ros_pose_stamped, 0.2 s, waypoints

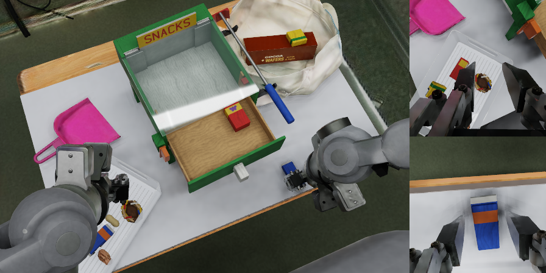R 300 -259 15, 17 1 -98, -6 100 0, 46. L 389 114 221, 45 -21 -87, -41 -91 0, 30. Camera 107 48 979, 36 -14 -92, -37 -93 0
right_pose: {position: {x: 0.3001, y: -0.2593, z: 0.0153}, orientation: {x: -0.031, y: 0.996, z: 0.003, w: 0.087}}
right_gripper: {position: 0.0460}
left_pose: {position: {x: 0.3887, y: 0.1138, z: 0.2207}, orientation: {x: 0.944, y: -0.204, z: 0.252, w: 0.057}}
left_gripper: {position: 0.0299}

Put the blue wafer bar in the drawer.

right_pose: {position: {x: 0.2987, y: -0.2593, z: 0.0151}, orientation: {x: -0.031, y: 0.996, z: 0.003, w: 0.087}}
right_gripper: {position: 0.0131}
left_pose: {position: {x: 0.3892, y: 0.1133, z: 0.2217}, orientation: {x: 0.944, y: -0.204, z: 0.252, w: 0.057}}
left_gripper: {position: 0.0312}
